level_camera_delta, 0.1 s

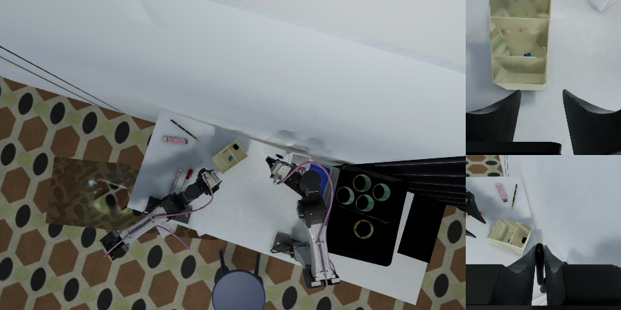R 123 1104 49, -75 29 59, 55 -22 81, 10. L -81 1354 -11, 72 44 53, 61 -3 -79, 56. Camera 1471, -1 100 6, 100 1 0

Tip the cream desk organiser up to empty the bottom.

R500500500500500500490 L508500497506505498501
